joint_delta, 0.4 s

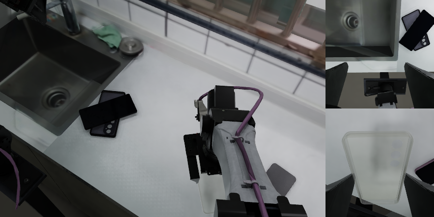R joints 29 91 63 -51 -1 -11, 250 -176 74, 16 10 -98, 64 -77 3, 74. L joints 11 85 111 -88 6 10, 270 352 315, 49 0 -87, 0 -100 0, 87. Camera -59 -235 769, 48 31 -82, 55 -84 0

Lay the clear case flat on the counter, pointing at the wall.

R591495516490519711459
